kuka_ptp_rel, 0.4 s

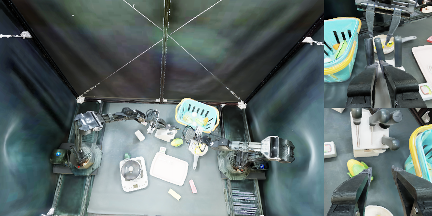R joints -15 -17 57 92 -16 -93, 148 -143 124, 45 63 -63, 88 -42 20, 31. L joints 38 23 20 74 -56 -42, 184 -43 145, -27 -93 -23, -96 29 -4, 2. Camera -212 12 1258, 43 -1 -90, 3 -100 3

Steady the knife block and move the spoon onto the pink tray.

R: PTP_REL {A1 -0.15, A2 1.39, A3 -0.40, A4 -3.62, A5 0.07, A6 3.52}
R: GRIP(37.6)
L: PTP_REL {A1 -0.07, A2 -0.05, A3 0.08, A4 -0.10, A5 0.03, A6 0.07}
